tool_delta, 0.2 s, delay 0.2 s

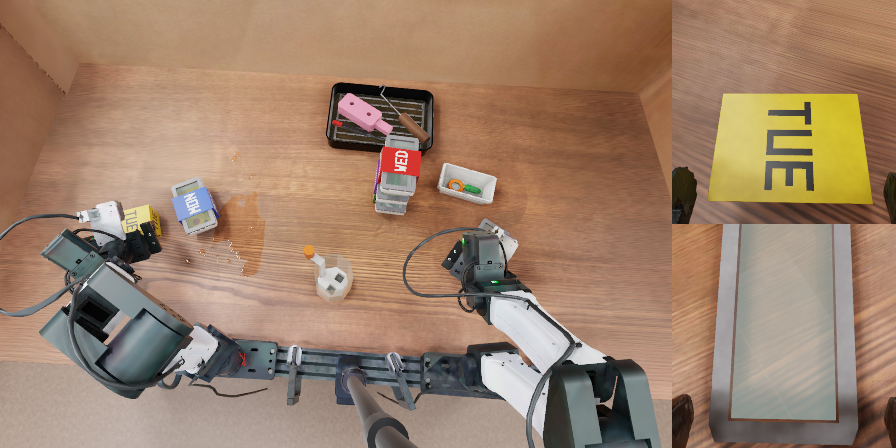R 330 834 232, 34 82 46, 81 -1 -58, 91. L -437 789 290, -20 65 73, 96 -1 27, 94. Camera 858, 1 93 37, 100 -1 0

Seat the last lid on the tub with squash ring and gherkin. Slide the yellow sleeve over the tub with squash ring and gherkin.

R498498509501500500501 L492500514500500500501
